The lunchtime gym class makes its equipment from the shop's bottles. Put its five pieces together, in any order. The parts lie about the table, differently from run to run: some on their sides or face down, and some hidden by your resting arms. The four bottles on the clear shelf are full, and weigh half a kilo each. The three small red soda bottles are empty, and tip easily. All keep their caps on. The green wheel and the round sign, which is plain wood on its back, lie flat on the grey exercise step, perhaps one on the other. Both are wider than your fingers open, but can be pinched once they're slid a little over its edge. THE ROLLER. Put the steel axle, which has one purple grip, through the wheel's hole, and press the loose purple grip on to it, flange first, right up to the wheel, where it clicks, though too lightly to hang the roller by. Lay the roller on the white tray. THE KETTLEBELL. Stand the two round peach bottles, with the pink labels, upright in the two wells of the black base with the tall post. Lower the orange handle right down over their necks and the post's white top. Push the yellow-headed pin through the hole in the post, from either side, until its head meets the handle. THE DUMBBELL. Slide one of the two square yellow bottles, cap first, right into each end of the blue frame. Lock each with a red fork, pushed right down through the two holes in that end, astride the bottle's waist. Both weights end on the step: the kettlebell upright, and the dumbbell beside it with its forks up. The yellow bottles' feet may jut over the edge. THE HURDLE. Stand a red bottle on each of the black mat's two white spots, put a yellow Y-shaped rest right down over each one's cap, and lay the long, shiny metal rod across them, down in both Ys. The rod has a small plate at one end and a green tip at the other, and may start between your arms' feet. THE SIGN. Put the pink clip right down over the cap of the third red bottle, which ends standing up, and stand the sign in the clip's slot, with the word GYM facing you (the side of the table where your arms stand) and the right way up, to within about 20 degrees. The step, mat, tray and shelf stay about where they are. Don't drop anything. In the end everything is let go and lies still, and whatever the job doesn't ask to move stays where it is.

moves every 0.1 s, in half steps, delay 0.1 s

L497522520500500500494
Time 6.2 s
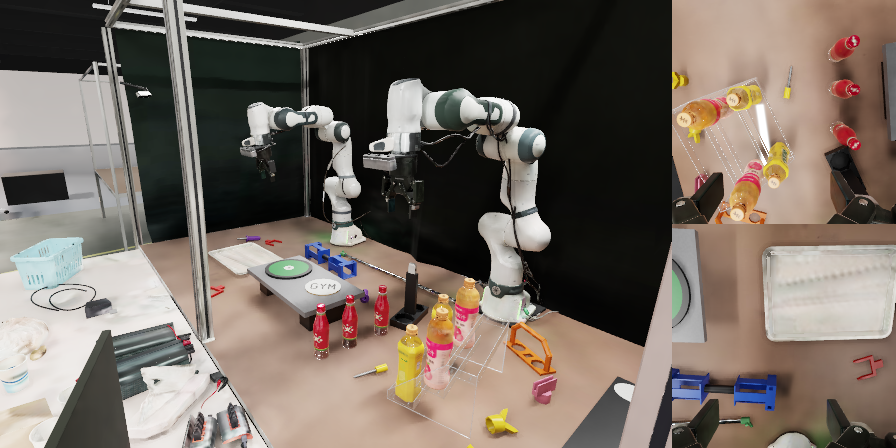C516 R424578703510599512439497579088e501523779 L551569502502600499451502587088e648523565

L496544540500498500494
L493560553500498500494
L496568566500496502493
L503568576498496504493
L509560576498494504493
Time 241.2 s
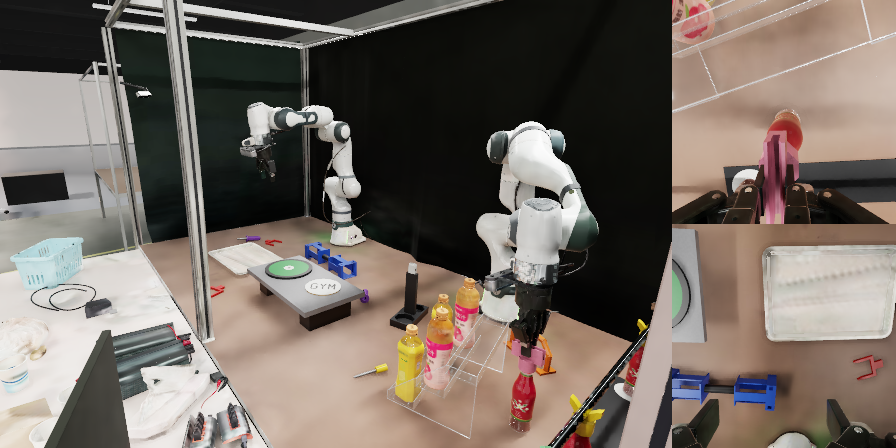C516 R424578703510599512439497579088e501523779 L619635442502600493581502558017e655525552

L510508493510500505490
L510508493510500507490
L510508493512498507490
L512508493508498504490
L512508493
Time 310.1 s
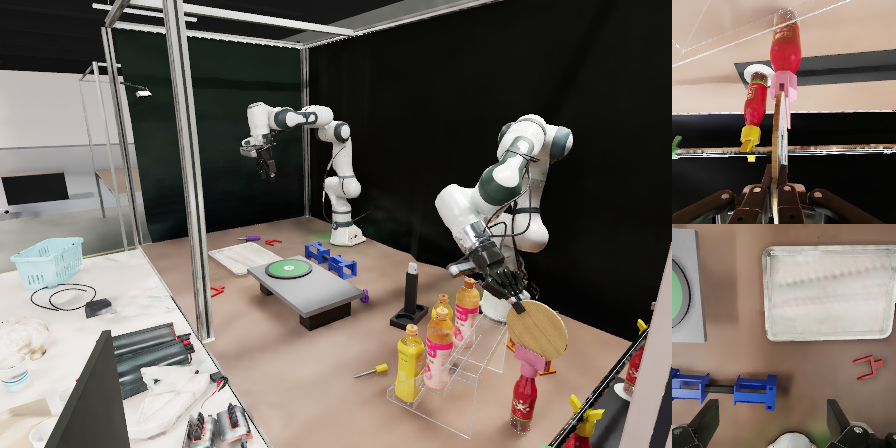C516 R424578703510599512439497579088e501523779 L616611449539566436584504554006e670521568

L498518492
L497518490
L497520490
L497518490
L497514488
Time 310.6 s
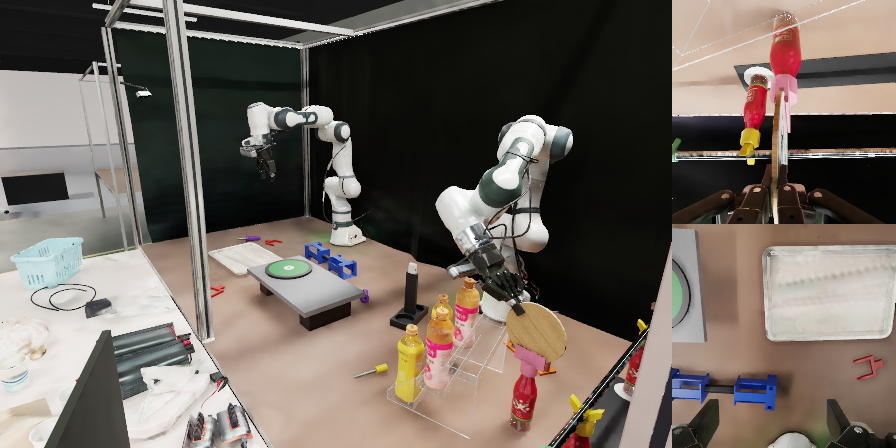C516 R424578703510599512439497579088e501523779 L616613450538566436584504554006e670521568

L497512488
L495510488
L495510488
L495510488
L495510488
L495510488
L495510488
L495506488
L495502490
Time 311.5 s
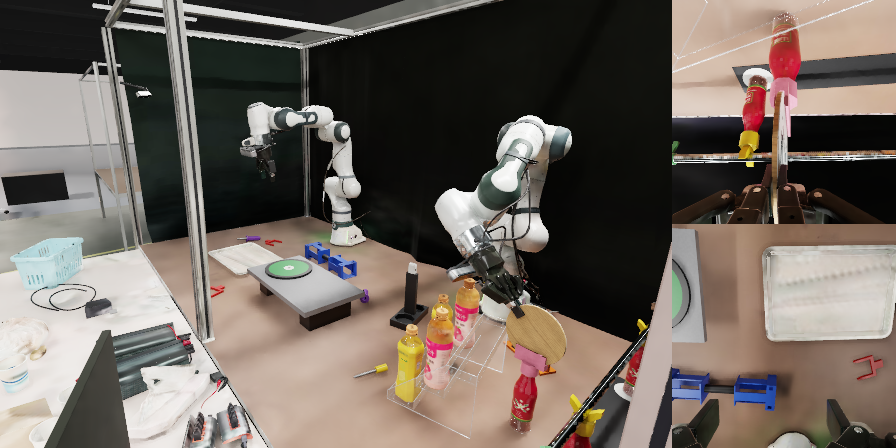C516 R424578703510599512439497579088e501523779 L616614449539566436584503554006e669521568

L498502492
L498502494
L498502494
L498502496
hold
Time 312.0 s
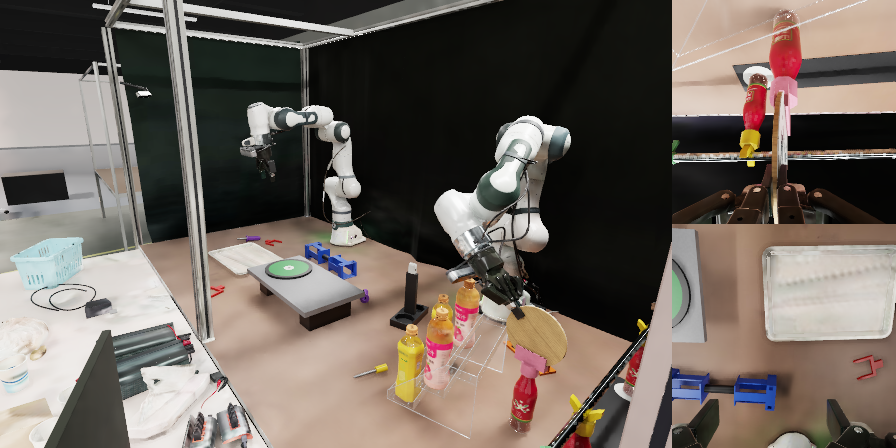C516 R424578703510599512439497579088e501523779 L616614448540565436584503554006e667521567

hold
hold
hold
hold
R502500470498490500500 L500502502500498500522
R502500440498482498500 L500502502500498500522
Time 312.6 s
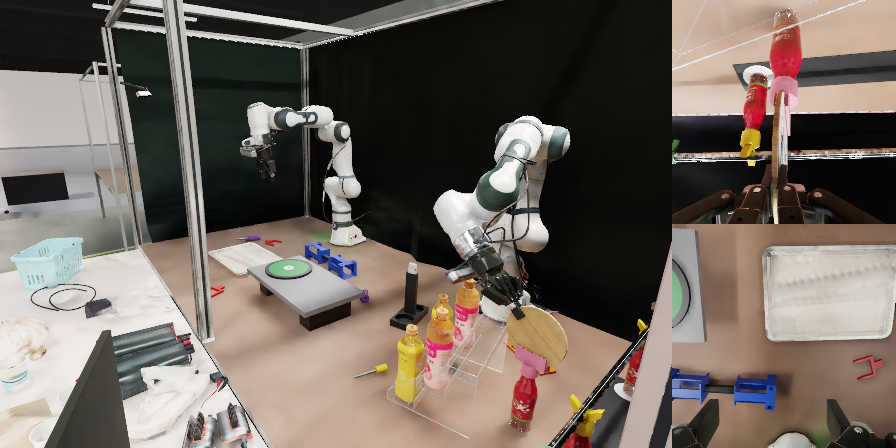C516 R424578703510599512438497579088e501523778 L615614448540565435584503555006e667521567

R505500412496474498500 L500502502500500500522
R499500420496478498500 L500500502500500500513
R495502414496474496495 L496492506
R493504410496468496495 L495486510
R493502414496466496495 L493484512
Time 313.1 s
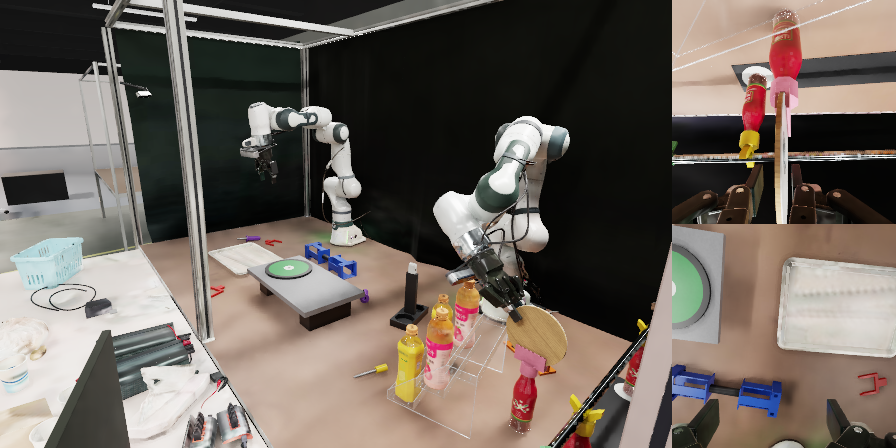C516 R426579692508599511429498570085e498524773 L616615448540565436584503555028e666521566

R496504408494460496500 L485474523
R498506404494454494500 L480464533
R498510406494450494495 L471446552
R499514410494448496495 L468430570
R496510436496462496500 L478438565
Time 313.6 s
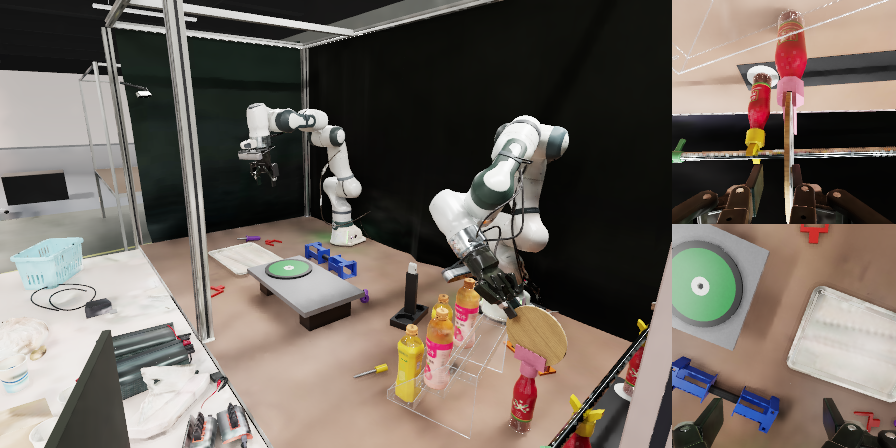C516 R426580676507599509413502549080e492528765 L612613450540564435584503554028e666521567

R494514442496462498500 L484432563
R492516442496458498500 L494428559
R494522438496452498495 L497432554506498502500
R494528434494448500495 L499434552506500500500
R490536436494446500493 L503452544508502500500
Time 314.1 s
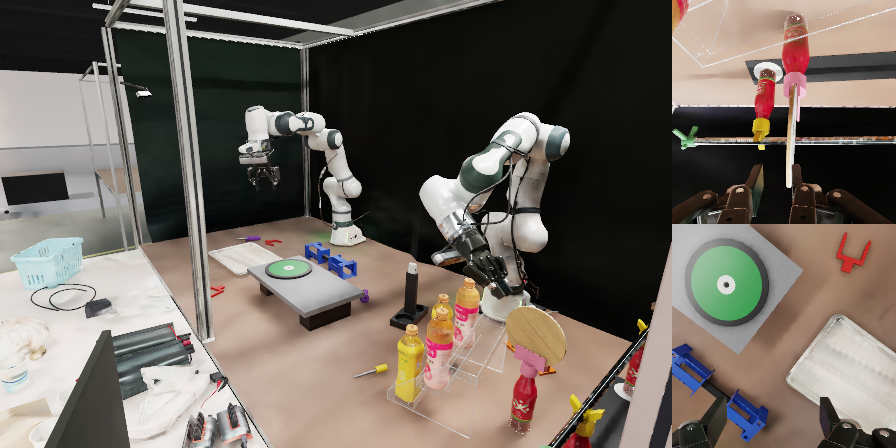C516 R428584666508599508403506524075e488532758 L607603455540563434583505555028e669520570

R488540441494446502500 L506468538508502498500
R489542447494446502495 L510478533510502497500
R489544451494446502500 L510482531510502497500
R489546457496446502495 L510482531510502497500
R490550461496446504500 L510482531508502498500
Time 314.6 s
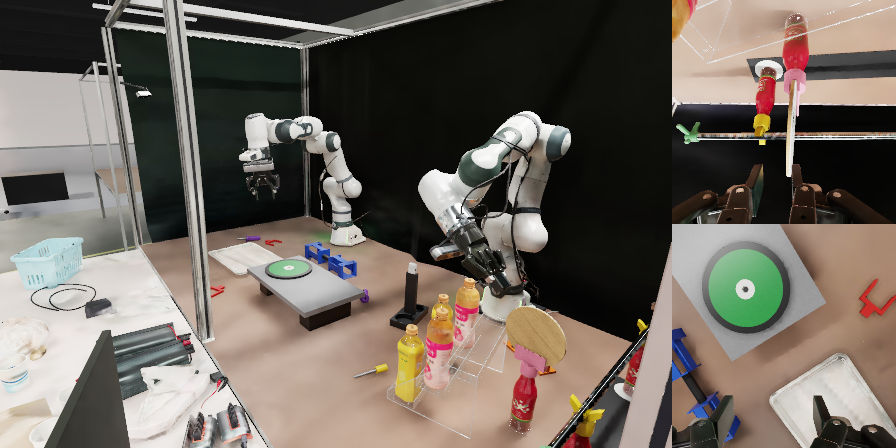C516 R428591656507600505401507490068e486536754 L606600457540563434583505556028e670520571

R492554462496446504500 L510482531508502498500
R492558466496446504500 L510482531508502498500
R494564474496446502500 L510482531508502498500
R495570480496444502500 L508482532508502498500
R495574486496444502500 L506482526506502500500
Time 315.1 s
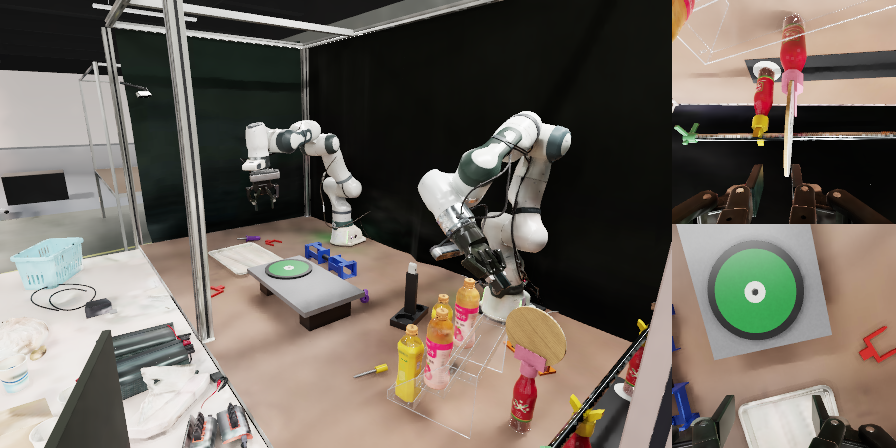C516 R428601649504600504410506457066e484538751 L607600458541564435583504556028e671520571

R495578488496446504500 L505486520
R495586490496446504500 L507492514
R495592490496446504500 L507498512
R497598490498448504500 L505500512
R497600490498452504500 L505500512
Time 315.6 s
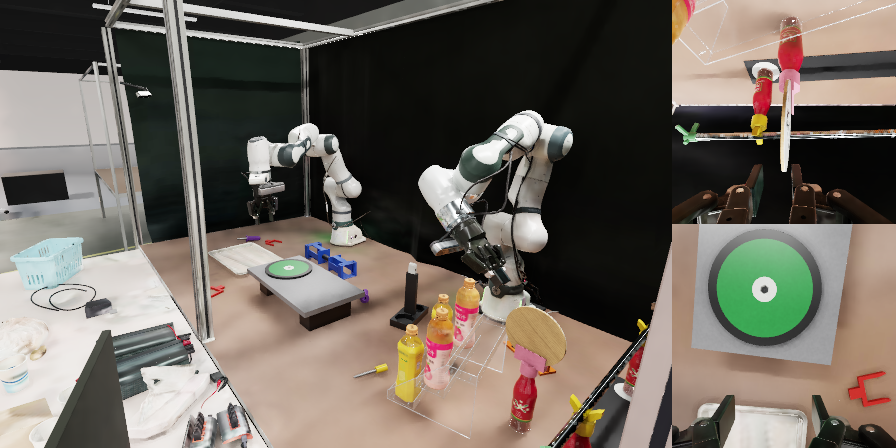C516 R428616645502600502429503429066e483539750 L607598459540564435583504556028e672520572

R498586492498460502500 L505500512
R496580494498466502500 L505500512
R494568496498472502500 L505498510
R494560496498476502500 L505498510
R496552496500480502500 L504500508
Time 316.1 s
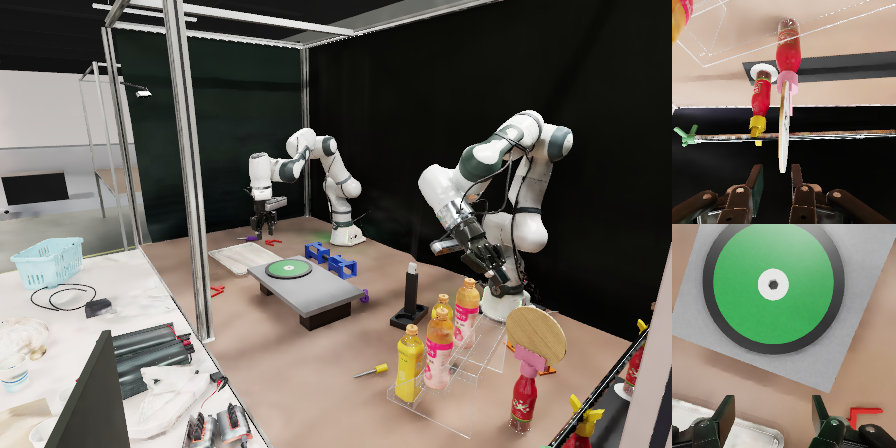C516 R428631643501600501447501415066e481542748 L607598460541565436583503556028e673520572

R496540498500484502500 L504502506
R496534498500488502500 L504504506
R496528500498492502500 L504504506
R494526502498492502500 L502502504
R496526502500492502500 L502502504
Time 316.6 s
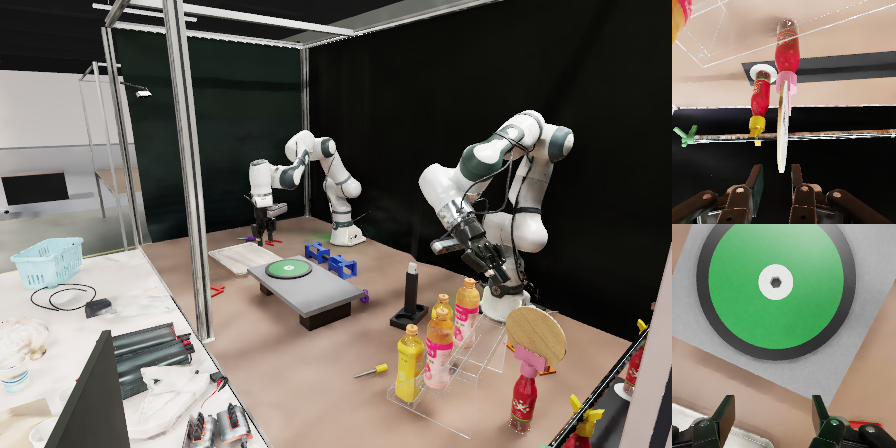C516 R428637642501600500452501412066e480543747 L607598460541565436583503555028e673520572

R496526504500492502500
R496528502500494502500
R494524502500494502500
R494518502
R496512502
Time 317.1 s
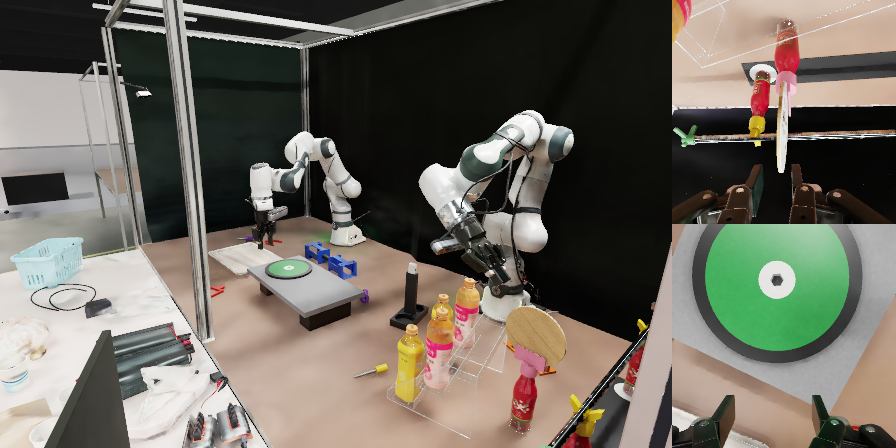C516 R428641642501600501454501411066e479544747 L608598460541565436583503555028e673521572

R496508502
R496506502
R494506502
R494506502
R496506502
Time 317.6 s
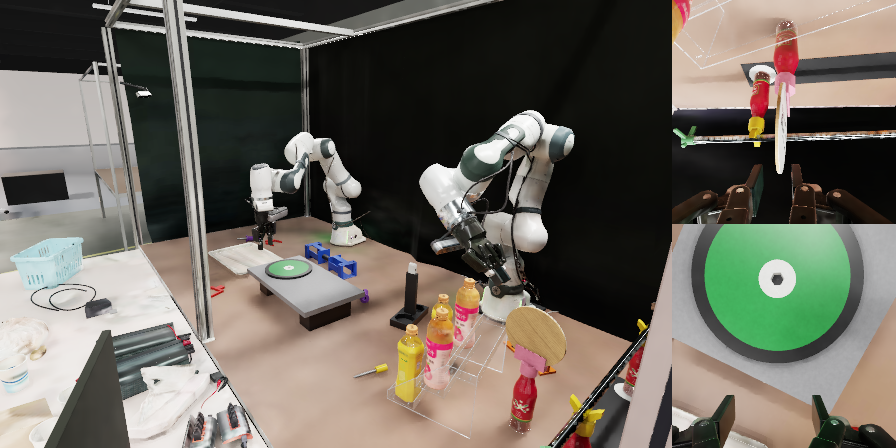C516 R428641642500600501455501411066e479544746 L608598461540565436583503555028e674521572

R496508502
R498508502
R498506502
R498504502
R498504502
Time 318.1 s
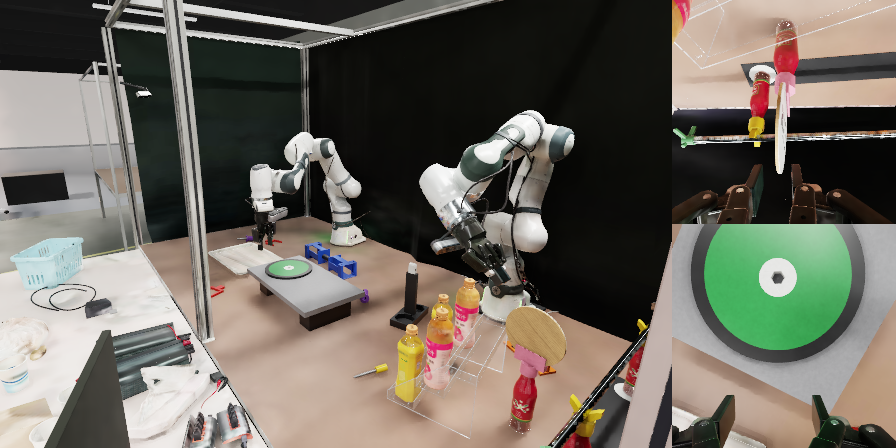C516 R427642642500600501455501411066e479544747 L608598461540565436583503555028e674521572

R498504502
R498504502
R498504502
R498504502
hold
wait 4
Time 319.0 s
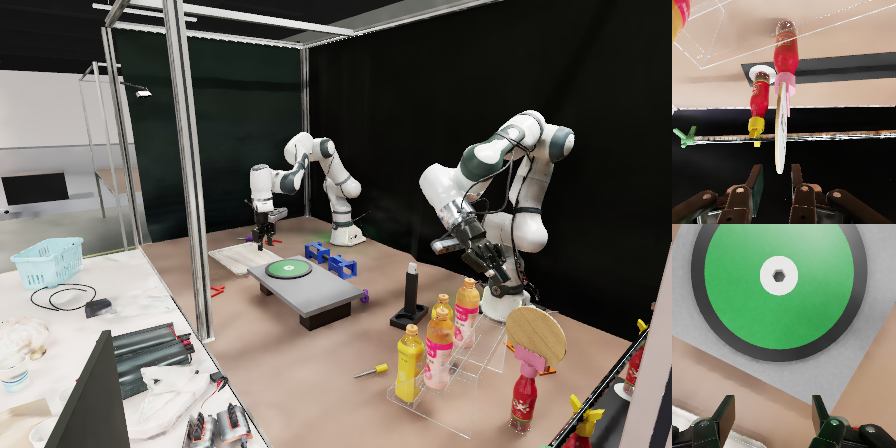C516 R427642642500600501456501410066e478545747 L608598461540565436583503555028e674521572

R502520498
R502542496
R502560496
R504570496
R502568496
R502558496
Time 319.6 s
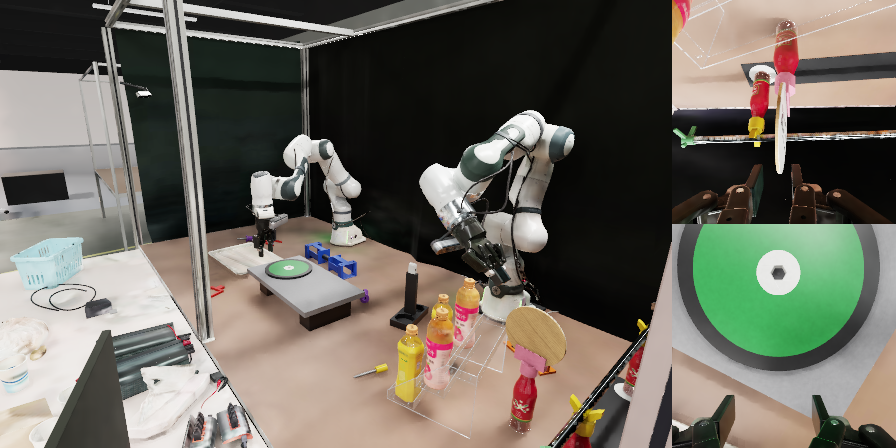C516 R428651642500600500457500410066e477546745 L608598461540565436583503555028e674521572

R500546498
R500526498
R500518500
R498514500
R498514502
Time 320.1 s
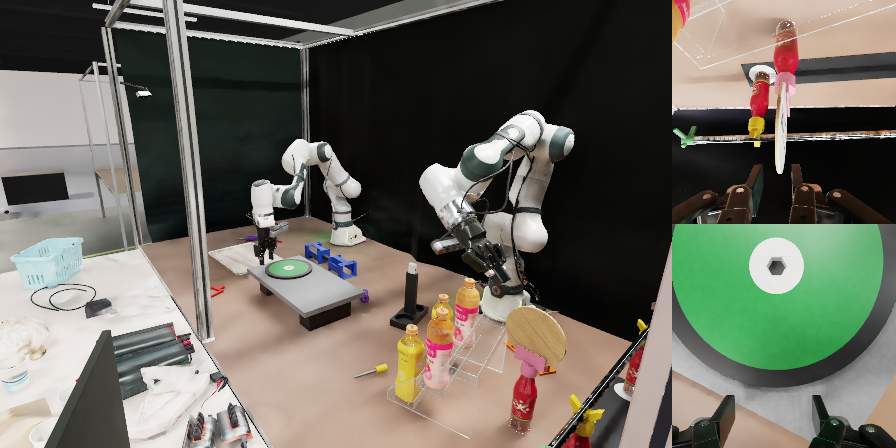C516 R428659641501600500458501409066e475549743 L608598461540565436583503555028e674521572

R498518502
R498514502
R496516502
R496516502500506502500
R496516502500506502500
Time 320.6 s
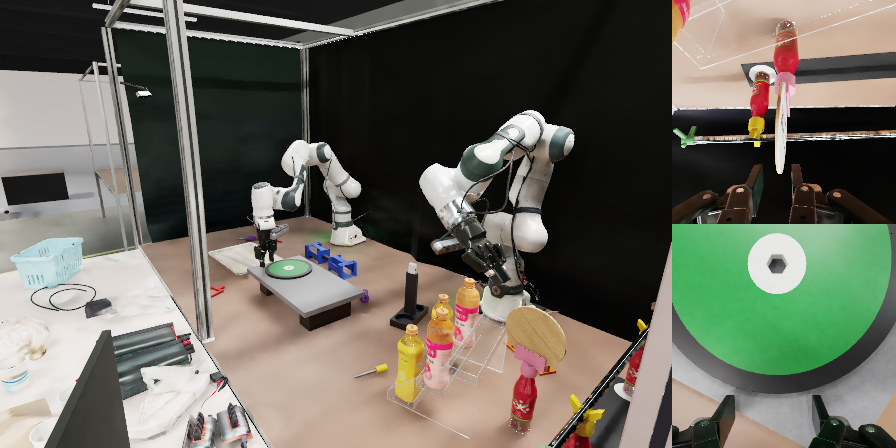C516 R429661641501600500458500409066e475550743 L608598461540565436583503555028e674521572

R496514502500506502500
R494510504502506502500
R494506504502506504500
R494506504502506504500
R494506504502506502500
R494506504502506502500
R494506504502506502500
R494506504502506502500
R494506504502506502500
R494506504502506502500
R496506504502506502500
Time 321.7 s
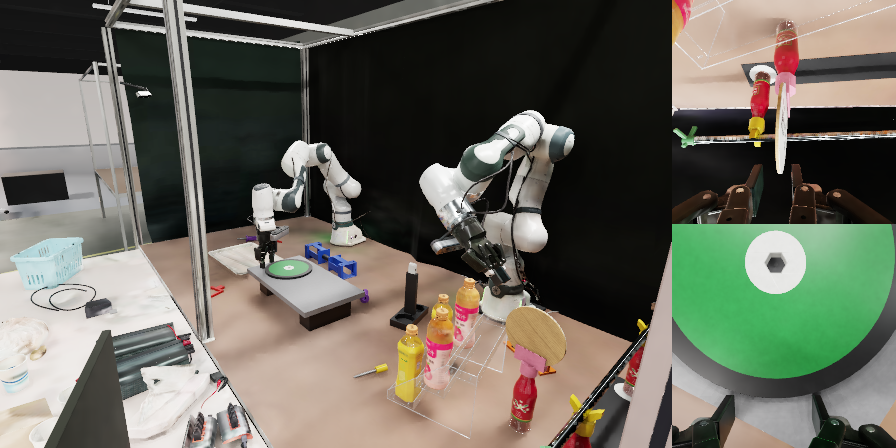C516 R429663641501600499458500409066e474551743 L608598461540565436583503555028e674521572

R496506504
R496506504
R496506502
R496506502
R498500502
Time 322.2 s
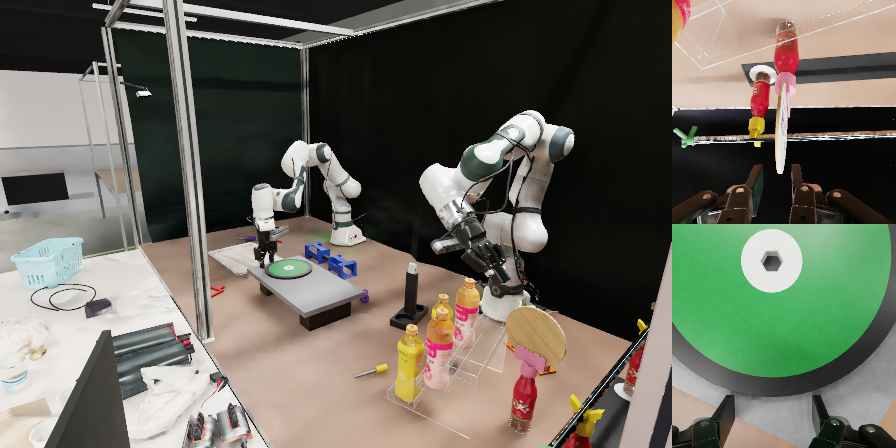C516 R428663641501600500456500410066e475551743 L608598461540565436583503555028e674521572

R498494502
R500494502
R504494500
R512494495
R518494493
R527494488
R537494484
R543494481
R545494479
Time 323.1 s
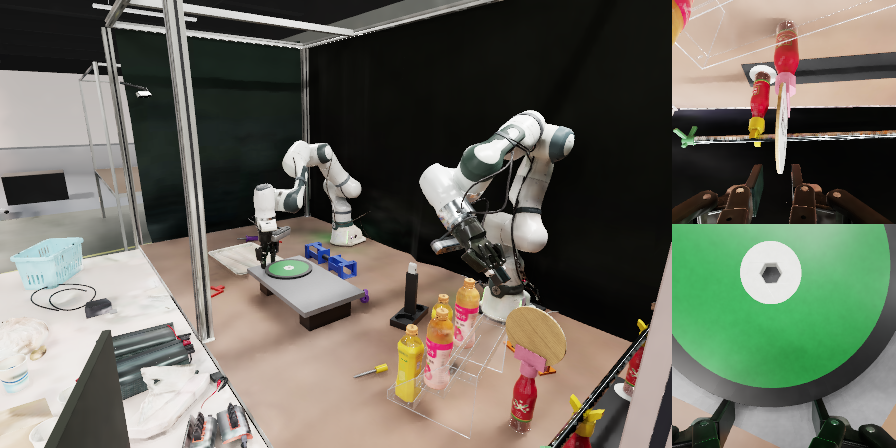C516 R431663639500600500456500410066e476551742 L608598461540565436583503555028e674521572

R547494479
R547494479
R549494479
R549494479
R549494479
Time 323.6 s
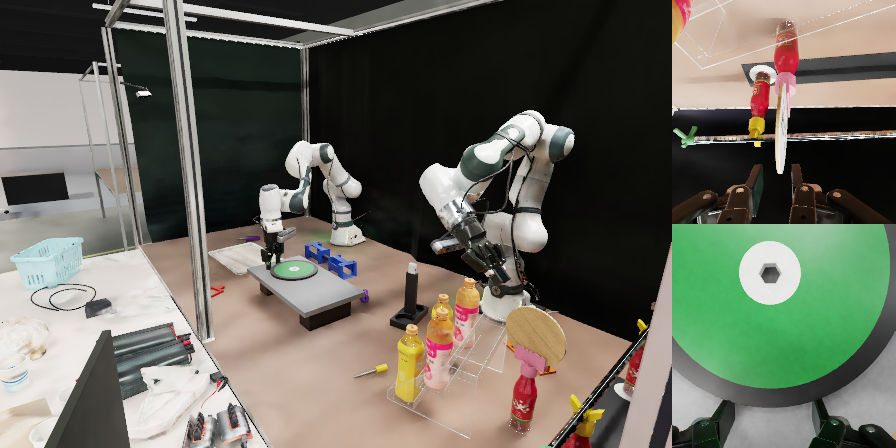C516 R437663636499600500456500410066e478550740 L608598461540565436583503555028e674521572

R549494479
R549494479
R551494479
R551494479
R551494477
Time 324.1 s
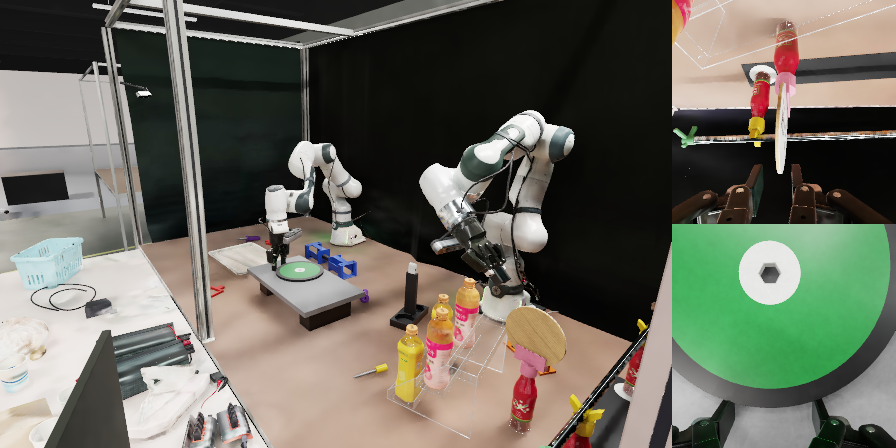C516 R443663633499600500456500410066e480550739 L608598461540565436583503555028e674521572

R551494477
R551494477
R553494475
R553494475
R552496473
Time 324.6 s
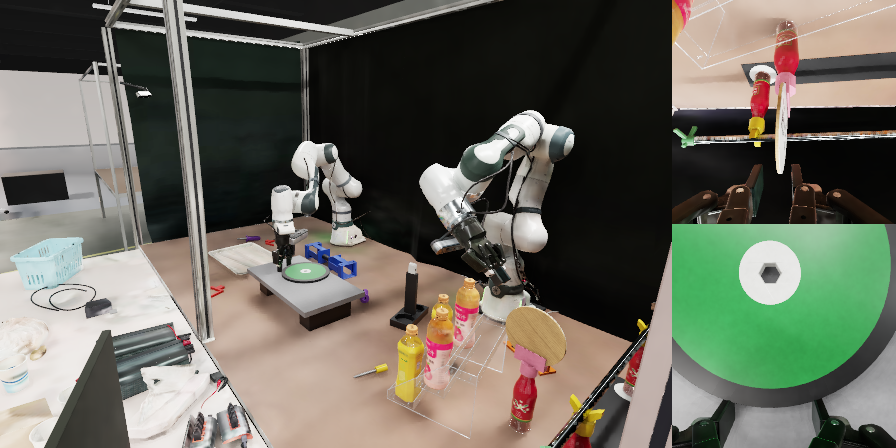C516 R450663630499600500456500410066e482550738 L608598461540565436583503555028e674521572

R552494473
R550496473
R550496471
R550496471
R550496469
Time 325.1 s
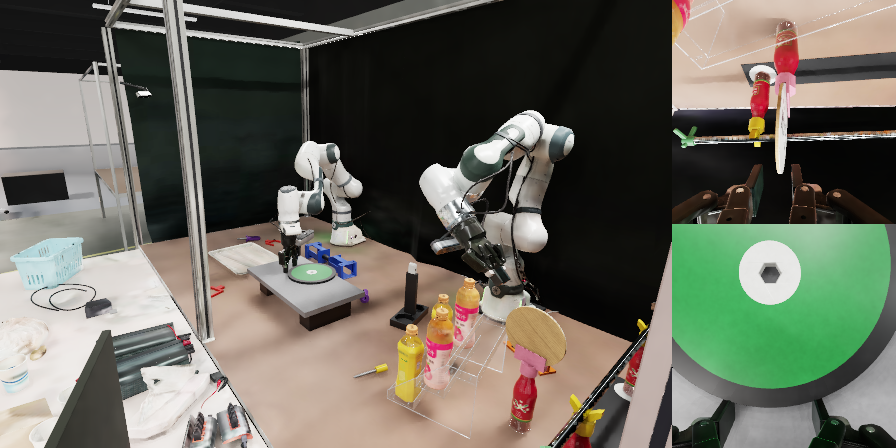C516 R457663628498600500456500410066e484551736 L608598461540565436583503555028e674521572

R546496471
R540496471
R534496474
R529496476
R525496480
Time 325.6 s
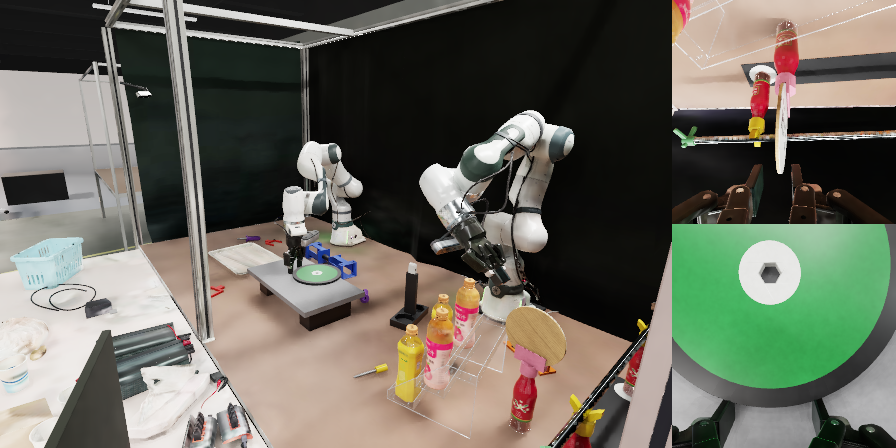C516 R462663626498600500456499410066e486551735 L608598461540565436583503555028e674521572

R521496483
R519496483
R519496483
R515490485
R513484485
R513472487
R511460487
R511440487
R509424489
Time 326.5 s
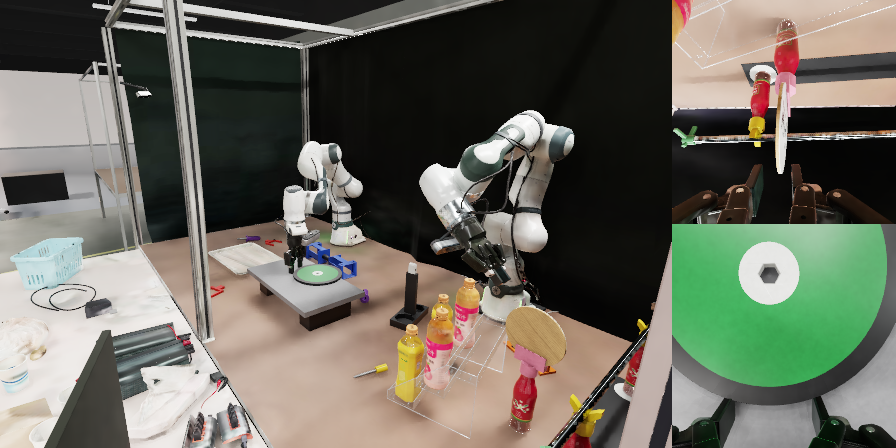C516 R462661625498600500456499410066e486551735 L608598461540565436583503555028e674521572

R508390496
R506364500
R510386503
R514420503500500494500
R518458503500498492500
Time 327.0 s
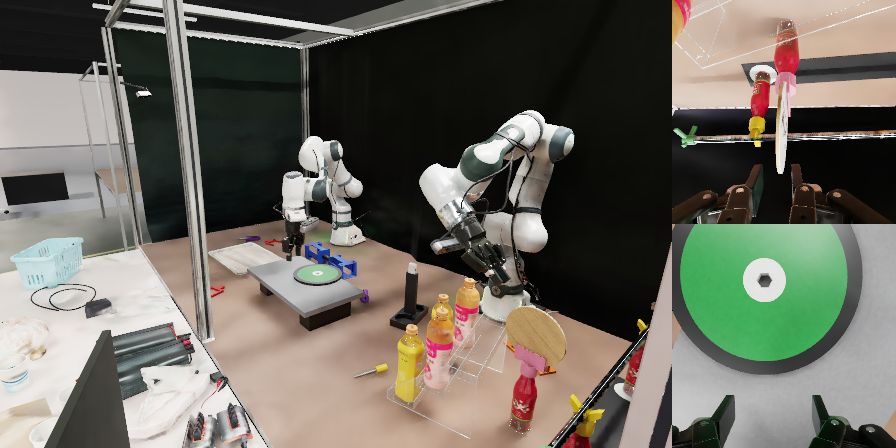C516 R460646624496600500455498410066e488548737 L608598461540565436583503555028e674521572

R520482503499498490500
R520490503501498490500
R520490503501498490500
R520490501501498490500
R520488501499498490500
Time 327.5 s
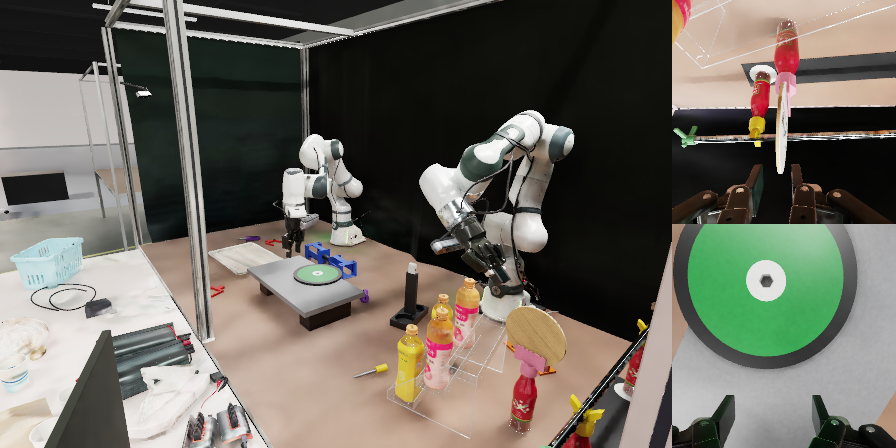C516 R460643624496600500455498410066e488546738 L608598461540565436583503555028e674521572

R520488499499498490500
R520488499499498490500
R520488499499498490500
R520488499499498490500
R520488499499498490500
R516488501500498492500
R508488502
R502490500
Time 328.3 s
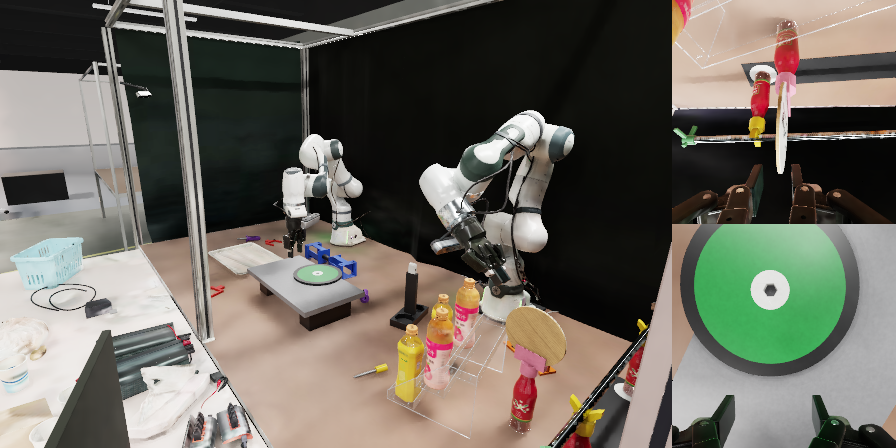C516 R462643624499600500455500411066e488546738 L608598461540565436583503555028e674521572

R500490500
R502490500
R502490500
R502490500
R502490500
R502490500
R500492500
R500494500
R500496502
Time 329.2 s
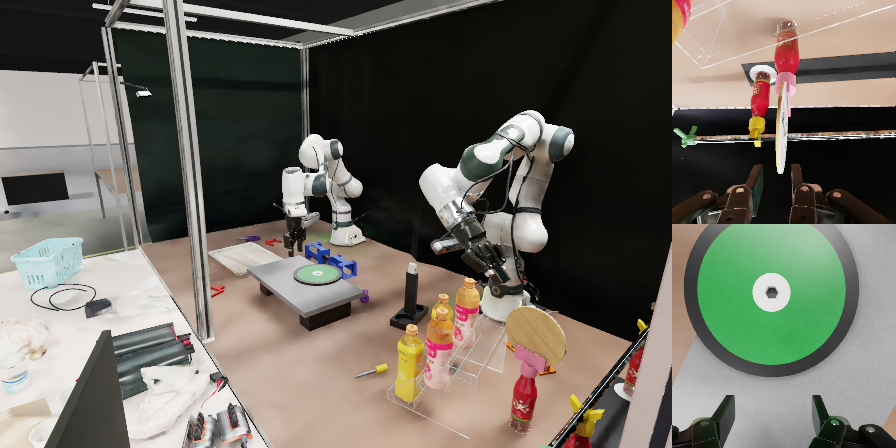C516 R463642624500600500456500410066e488546739 L608598461540565436583503555028e674521572

hold
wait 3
R505492520500514500500
R508486538500528500500
R511484547500542500500
R511486553502548502500
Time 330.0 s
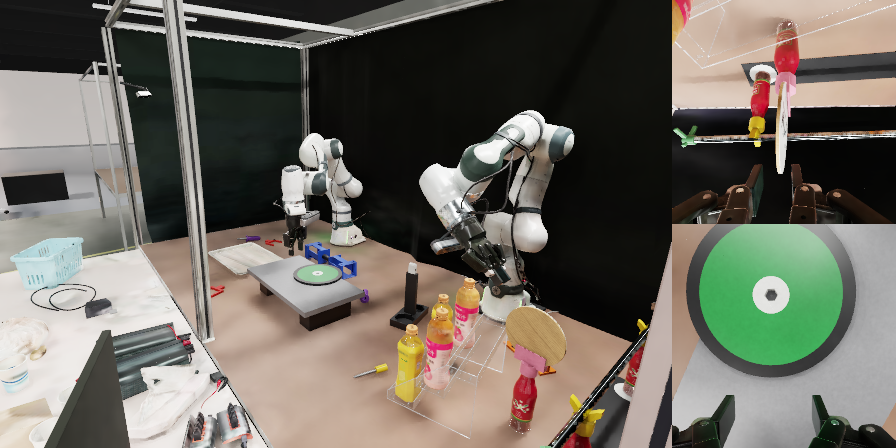C516 R463641625501600500450500413066e488545740 L608598461540565436583503555028e674521572

R511492555500548504500
R509498552500546504500
R507502546498540504500
R502510536498528504500
R500516528498520504500
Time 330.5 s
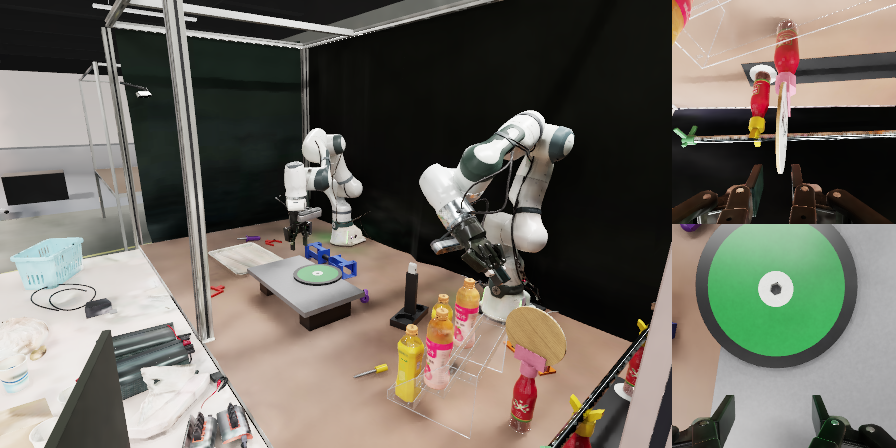C516 R466638632502600501431502428066e491539745 L608598461540565436583503555028e674521572

R499520522498516504500
R499522520498514504500
R499520518496512504500
R499516516496510504500
R499510512496510504500
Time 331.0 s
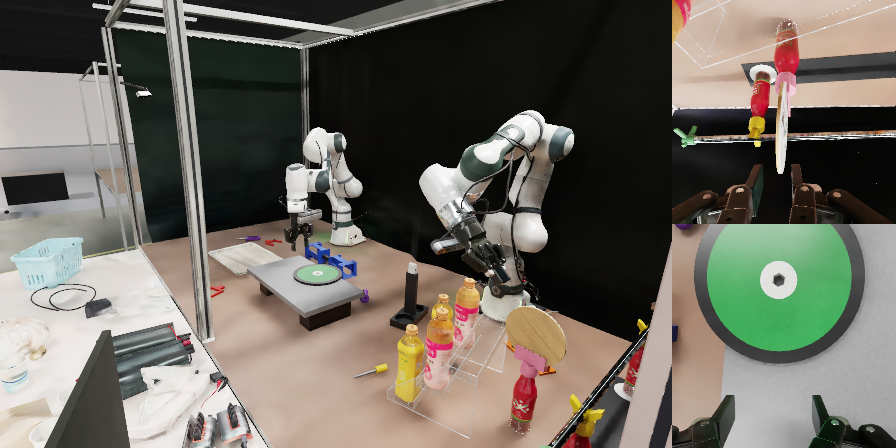C516 R466641636502600502427502432066e492538747 L608598461540565436583503555028e674521572

R499506510496508504500
R496502506496508504500
R496502506496508502500
R496504506498508502500
R496504504498506502500
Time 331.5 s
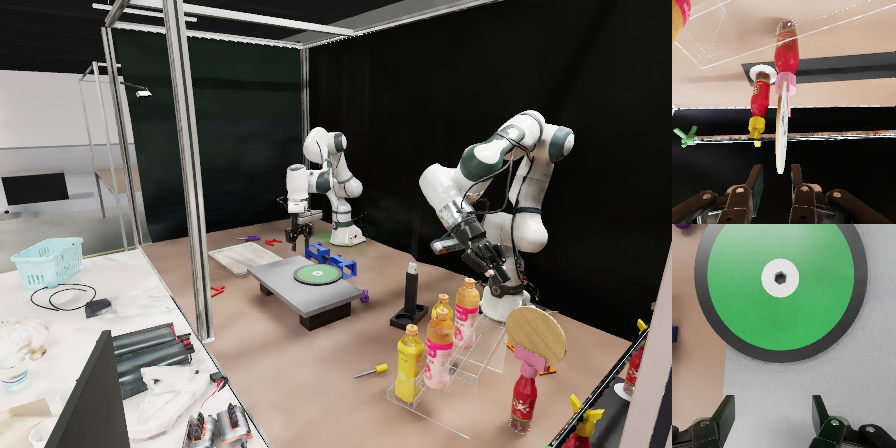C516 R467641636501600501426502433066e492537748 L608598461540565436583503555028e674521572

R496504504498506504500
R496504504498506504500
R496504504498506504500
R496504504498506504500
R496504504498506504500
R496504504498506504500
R498502504
hold
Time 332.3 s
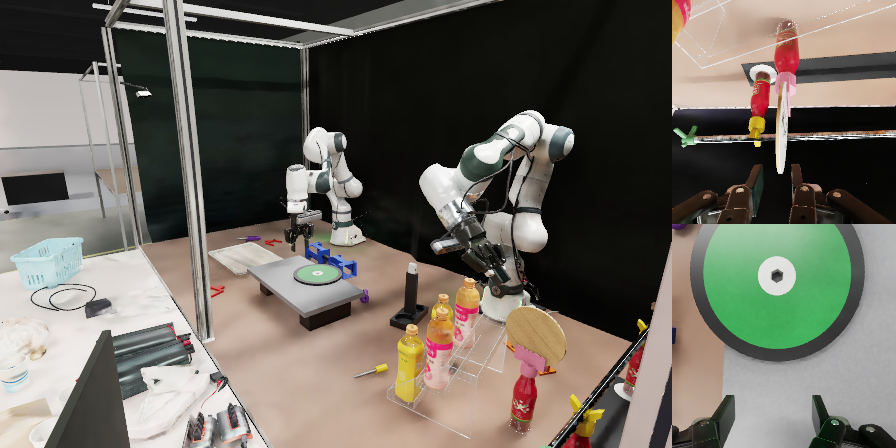C516 R466642637501600501424501435066e492537748 L608598461540565436583503555028e674521572

hold
hold
hold
hold
hold
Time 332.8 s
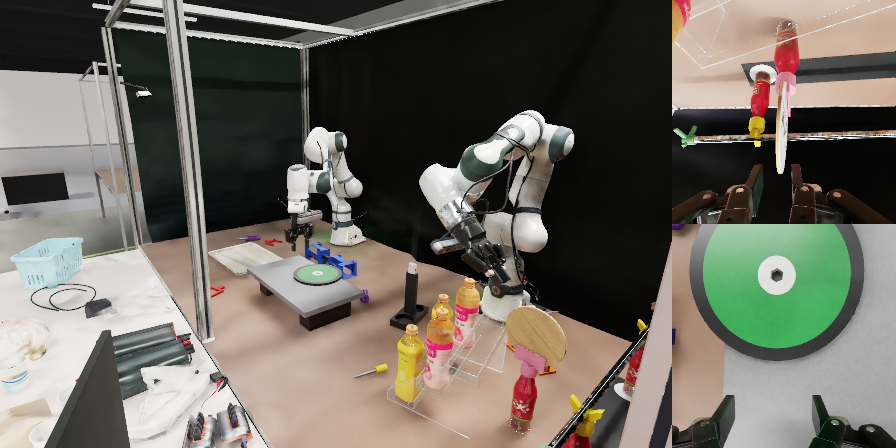C516 R467642637500600500424501435066e493536748 L608598461540565436583503555028e674521572

hold
R498522498
R500544496
R502562494
R501576490500498500500
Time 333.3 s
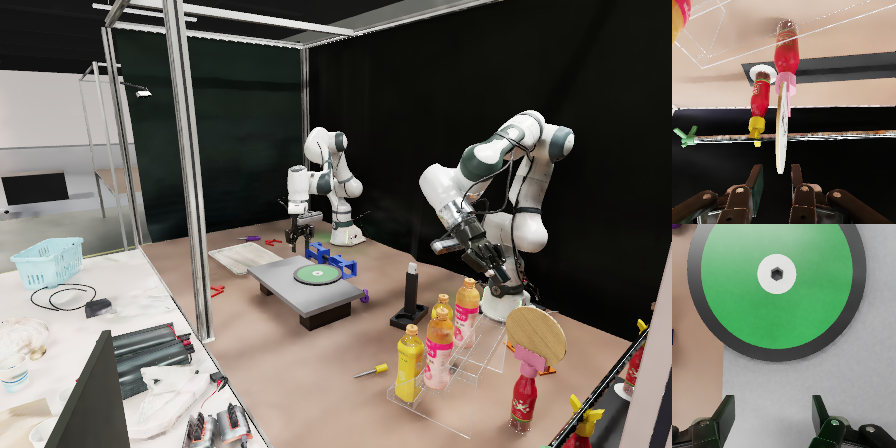C516 R467644638500600500423500436066e493537748 L608598461540565436583503555028e674521572

R501578486
R499572484
R499560484
R497540486
R497530488
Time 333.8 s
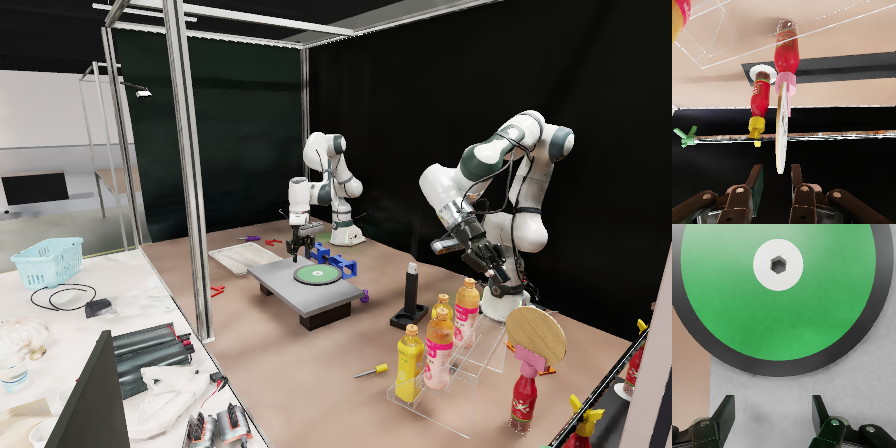C516 R468656637500600500424500435066e491539745 L608598461540565436583503555028e674521572

R497524488
R497526490
R497530490
R497526490
R497528490
